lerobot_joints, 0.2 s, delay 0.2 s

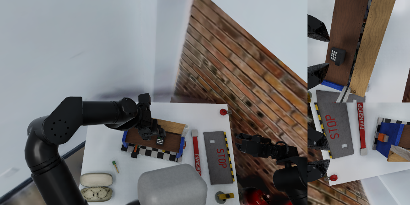R joints 48 -60 -47 -140 -1 27 65, 351 -353 228, 40 30 -86, 91 -14 38, 20. L joints -132 23 -141 -113 -165 17 35, 362 21 211, -3 -24 -97, 9 -97 24, 47. Camera 75 47 1248, 41 -1 -91, 1 -100 2
{"right_j1.pos": 47.6, "right_j2.pos": -60.2, "right_j3.pos": -47.0, "right_j4.pos": -140.1, "right_j5.pos": -0.6, "right_j6.pos": 26.8, "right_j7.pos": 65.3, "right_grip.pos": 21, "left_j1.pos": -131.6, "left_j2.pos": 22.7, "left_j3.pos": -141.2, "left_j4.pos": -112.8, "left_j5.pos": -164.8, "left_j6.pos": 16.6, "left_j7.pos": 34.5, "left_grip.pos": 51}

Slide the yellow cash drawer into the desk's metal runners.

{"right_j1.pos": 47.6, "right_j2.pos": -60.2, "right_j3.pos": -47.0, "right_j4.pos": -140.1, "right_j5.pos": -0.6, "right_j6.pos": 26.8, "right_j7.pos": 65.3, "right_grip.pos": 22, "left_j1.pos": -130.3, "left_j2.pos": 30.5, "left_j3.pos": -146.1, "left_j4.pos": -110.1, "left_j5.pos": -159.7, "left_j6.pos": 22.7, "left_j7.pos": 30.8, "left_grip.pos": 52}
